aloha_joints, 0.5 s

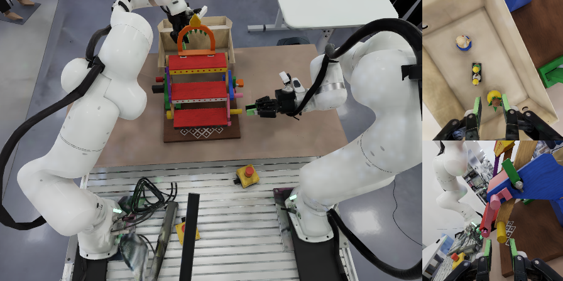R joints 7 -1 -14 -159 78 93 -126, 316 -194 120, -4 99 -14, 87 -4 -50, 32. L joints -44 54 43 -48 -45 87 100, 658 44 142, -16 -15 -98, -92 38 10, 34. Camera -193 -21 939, 43 -2 -90, -7 -100 -1
[-0.769, 0.944, 0.758, -0.837, -0.780, 1.523, 1.746, 0.41, 0.114, -0.023, -0.252, -2.777, 1.367, 1.626, -2.207, 0.39]

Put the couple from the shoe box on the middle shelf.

[-0.793, 0.985, 0.712, -0.804, -0.662, 1.610, 1.773, 0.42, 0.114, -0.023, -0.252, -2.777, 1.367, 1.626, -2.207, 0.38]
